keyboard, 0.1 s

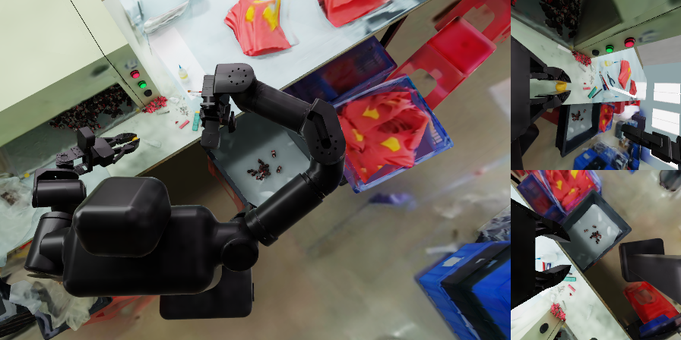R -112 939 373, 0 100 0, -100 0 10, 55. L -424 1005 354, 64 54 55, 67 -3 -75, 17. Camera 1117, 0 97 24, 100 0 0

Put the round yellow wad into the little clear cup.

L> a34 f9 s15 k2 q4 j1 x14
